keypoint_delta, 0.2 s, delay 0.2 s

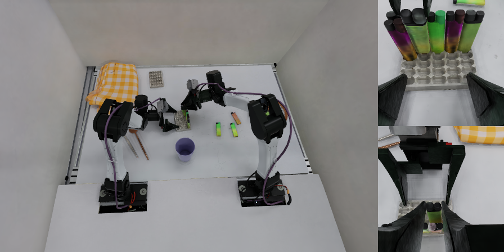R -17 804 536, -96 25 -12, -13 -3 99, 21. L -55 890 513, 98 17 14, 14 0 -99, 90. Camera 917, 1 88 47, 100 -2 0

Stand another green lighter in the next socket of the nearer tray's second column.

R499514502499501510502501482 L500505497499506508497509498
